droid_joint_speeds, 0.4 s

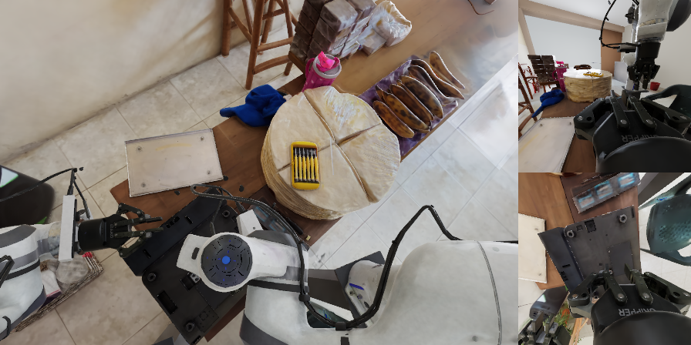R joints 35 0 29 -129 1 128 -36, 223 86 211, 0 0 -100, -99 -15 1, 40. L joints -12 13 28 -142 -71 75 -24, 368 218 245, -13 -99 0, -99 13 0, 21. Camera 224 100 914, 28 -25 -93, -32 -93 15

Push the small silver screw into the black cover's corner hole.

[0.00, 0.00, 0.00, 0.00, 0.00, 0.00, 0.00, 0.55, 0.00, 0.00, 0.00, 0.00, 0.00, 0.00, 0.00, 0.75]
